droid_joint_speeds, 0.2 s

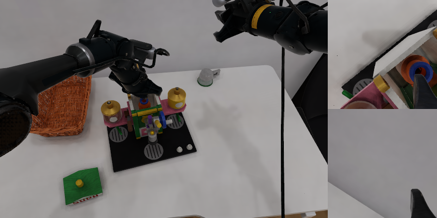R joints 9 96 -66 -45 -9 14, 511 -206 391, 89 25 -37, 40 -81 42, 20. L joints -33 132 -107 3 47 -7, 454 10 186, 30 -18 -94, -51 -86 0, 20. Camera 8 -5 695, 60 -7 -80, -11 -99 0

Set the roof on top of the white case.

[0.00, 0.00, 0.00, 0.00, 0.00, 0.00, 0.80, 0.00, -0.04, 0.00, 0.00, 0.05, 0.00, 0.80]
